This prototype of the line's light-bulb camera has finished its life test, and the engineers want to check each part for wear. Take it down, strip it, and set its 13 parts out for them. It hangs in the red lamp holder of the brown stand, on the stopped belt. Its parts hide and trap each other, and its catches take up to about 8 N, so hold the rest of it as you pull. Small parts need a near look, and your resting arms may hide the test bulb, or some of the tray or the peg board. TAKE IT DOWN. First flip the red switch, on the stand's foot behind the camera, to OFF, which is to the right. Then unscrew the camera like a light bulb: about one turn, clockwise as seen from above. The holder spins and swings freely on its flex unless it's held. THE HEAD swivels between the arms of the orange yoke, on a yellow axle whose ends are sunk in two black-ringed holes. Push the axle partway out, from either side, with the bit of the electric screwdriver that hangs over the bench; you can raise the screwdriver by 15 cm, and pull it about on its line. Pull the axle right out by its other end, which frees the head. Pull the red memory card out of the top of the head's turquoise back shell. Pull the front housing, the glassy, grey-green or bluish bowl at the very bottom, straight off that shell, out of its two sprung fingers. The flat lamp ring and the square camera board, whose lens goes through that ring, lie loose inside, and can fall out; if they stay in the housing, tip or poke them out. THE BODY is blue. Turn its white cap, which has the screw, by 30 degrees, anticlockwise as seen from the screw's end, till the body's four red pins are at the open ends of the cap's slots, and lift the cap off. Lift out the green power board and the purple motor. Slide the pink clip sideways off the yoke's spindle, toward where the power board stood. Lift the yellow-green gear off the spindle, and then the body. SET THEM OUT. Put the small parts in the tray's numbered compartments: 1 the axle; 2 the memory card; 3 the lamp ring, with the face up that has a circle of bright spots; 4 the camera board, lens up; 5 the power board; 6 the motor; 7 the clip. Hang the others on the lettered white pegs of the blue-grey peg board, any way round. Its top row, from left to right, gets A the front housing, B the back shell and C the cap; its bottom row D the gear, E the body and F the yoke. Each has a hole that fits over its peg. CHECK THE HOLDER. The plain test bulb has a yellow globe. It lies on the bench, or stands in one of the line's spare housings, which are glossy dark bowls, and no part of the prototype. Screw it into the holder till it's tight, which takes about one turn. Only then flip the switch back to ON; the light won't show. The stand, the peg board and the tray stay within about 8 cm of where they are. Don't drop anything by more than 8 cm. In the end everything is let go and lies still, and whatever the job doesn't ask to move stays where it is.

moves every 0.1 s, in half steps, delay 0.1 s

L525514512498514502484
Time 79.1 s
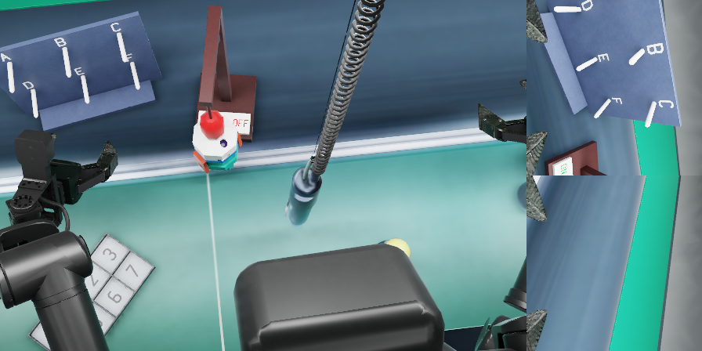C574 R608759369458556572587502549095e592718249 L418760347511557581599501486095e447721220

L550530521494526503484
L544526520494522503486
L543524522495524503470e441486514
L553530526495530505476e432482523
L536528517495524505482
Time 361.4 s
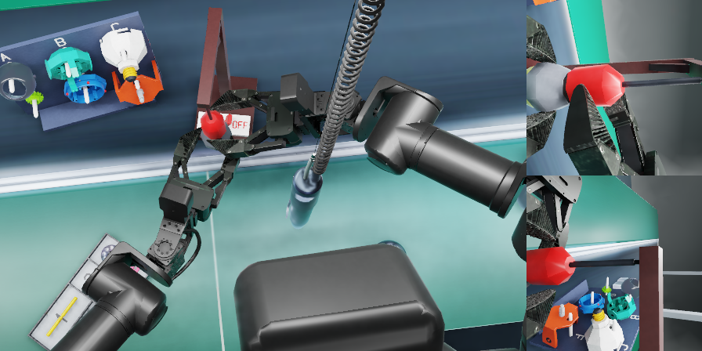C574 R475747345406534503504500600058e597695290 L479760348532516593594502467054e419711223

R498498500500484500500 L498500500500536500490
R500498500500484500500 L496500501502534502490e487490520
R500498500500482500500 L498500502502534502490e493494523
R500500500500482500500 L494500503500532500490
R498498502500484500500 L494498503500532500490
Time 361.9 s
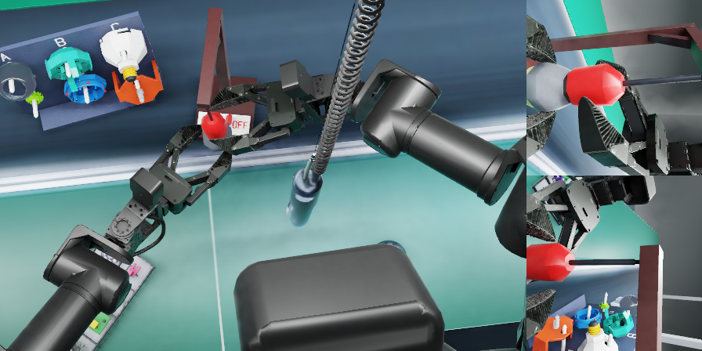C574 R475747345407534489488500599058e591693294 L481760347562516577577503437054e414707229

R498498500500484500500 L496500501500532500490
R500498500502482500500 L498500502500534500490
R500498500502482500500 L497498504500534500490
R498498500500484500500 L495498505500532500490
R498498500500484500500 L497498506500532500490
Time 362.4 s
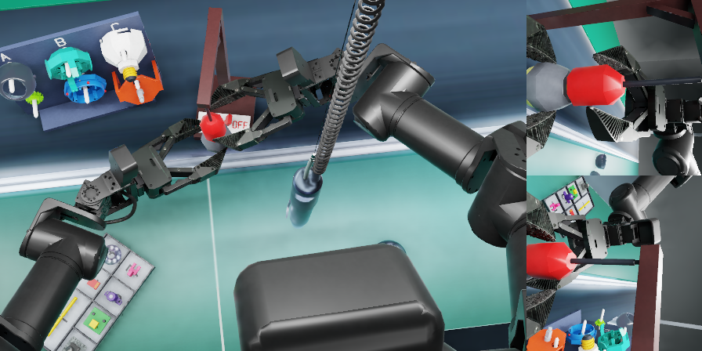C574 R475747344409534475474500596058e581692297 L481760345584517552552502415054e416707241

R498498500500484500500 L499498506500534500490
R498498502500490500493 L499498506500534498490
R498498502500496500493 L497498508500532498490
R502498500500498500494 L497498510500516500490
L496498512
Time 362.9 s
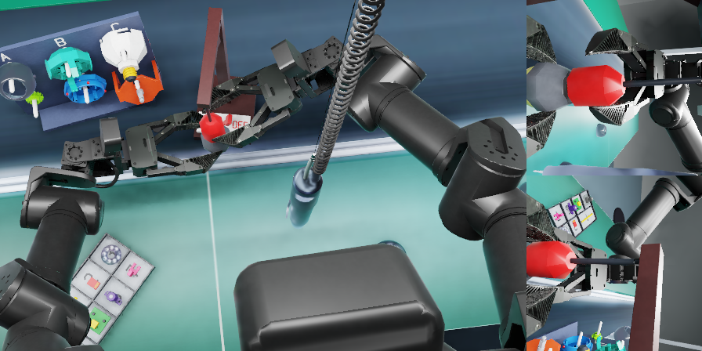C574 R474747344412534467465500594054e572691299 L482760344596516524524502403054e427706259

L497498504
hold
hold
hold
hold
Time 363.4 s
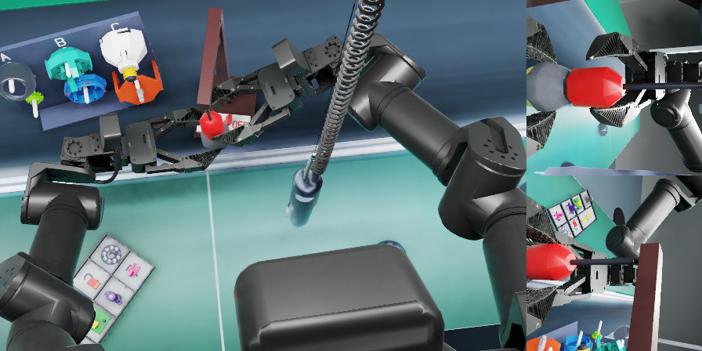C574 R475747344412534467465500594051e572691299 L481760345596517523523502403054e428706262

R500500500500500500476
R500500500500500500476
R500500500500500500482
R498500502500502500486
R498500502500502500486
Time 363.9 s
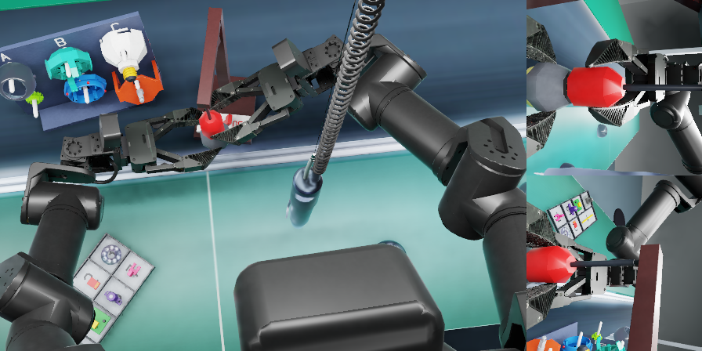C574 R475747344412534467465500594042e573691299 L481760346596517524524502403054e428706261

R500500500500500500486
R500500502500508500490 L500498500500486500490
R500500502500514500490 L500498502500470500490
R503504494498514500490 L503502490500466500490
R503504492498514500490 L503504490500468500490
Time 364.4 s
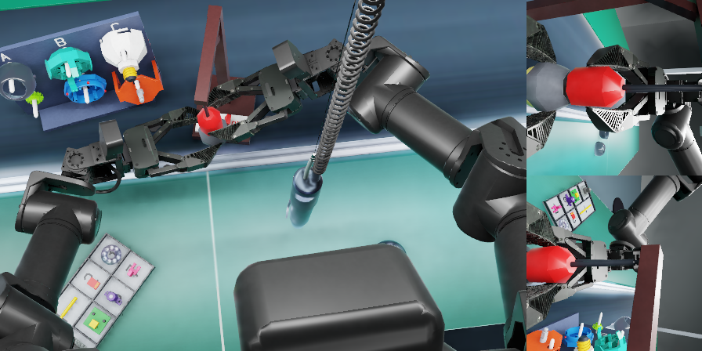C574 R474747345410534472470499596042e577691298 L480760348592517535535503407054e422706253

R503504494500514500490 L503502492498468500490
R505502497500514500490 L503502492498466500490
R503502494498514500490 L503502492500466500490
R503502496498514500490 L501502492500466500490
R503502496498514500490 L501502494500466500490
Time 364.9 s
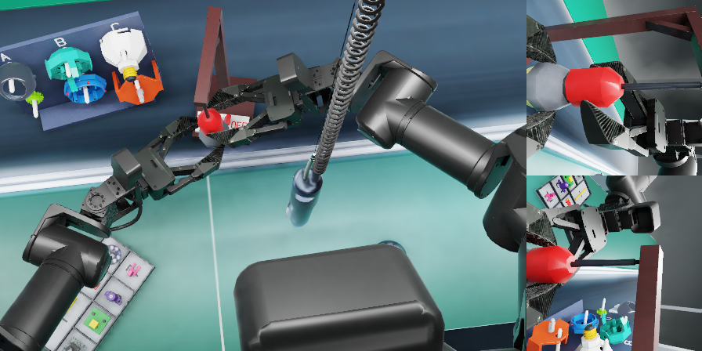C574 R474747345407534485484499599042e588693295 L480760348575516564564503423054e414706236

R502502498498514500490 L501502494500468500490
R502502498500514500490 L501502496500466500490e515514454
R504502499500516500490 L501502496500466500490e522518455
R504502499498516500490 L503502494498466500490
R504502499498516500490 L503502494500466500490
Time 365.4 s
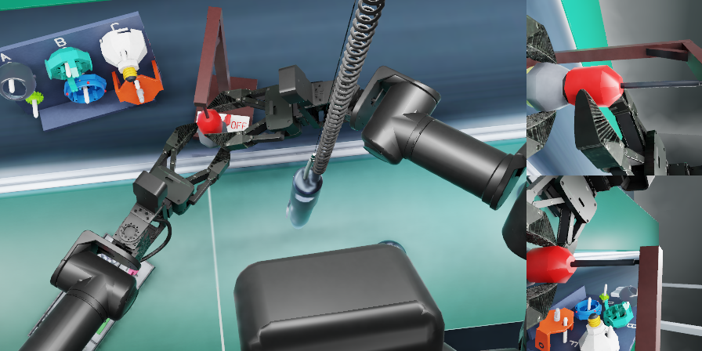C574 R474747346406534498497499600042e594694292 L478759349551516585586503448054e416709225

R504502501500514500490 L503500496500466500490
R506502501500514500490 L503502496500466500490
R504502501498516500490 L503500496500466500490
R506502501498516500490 L505500495500466500490
R506502501500516500490 L505500495500466500490
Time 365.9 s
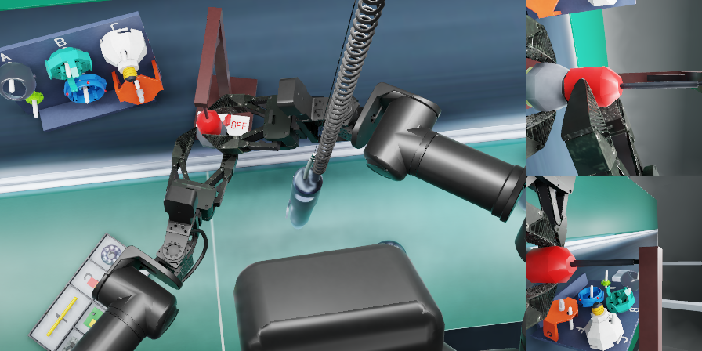C574 R474747346407534512512500599041e599695288 L477759349517516597598502483054e426714219

R506502503500516500490 L505500497500466500490
R506500503498516500490 L506500497500466500490
R506500503498516500490 L506498497500466502490e575522496
R506502503500516500490 L507500495500466502490e574520502
R504502503500516500490 L505500495500466500490
